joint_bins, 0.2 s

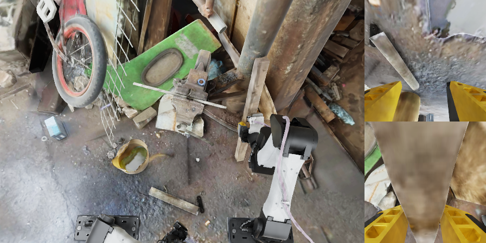R joints -8 146 37 79 -12 -9, 417 -272 296, 86 9 -50, 11 -99 2, 40. L joints -111 160 50 10 -12 16, -34 49 130, 26 8 -96, -76 63 -16, 74. Camera 50 7 1269, 36 1 -93, 2 -100 0

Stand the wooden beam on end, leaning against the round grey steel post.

128 129 128 129 127 128 214 128 128 128 128 128 128 204
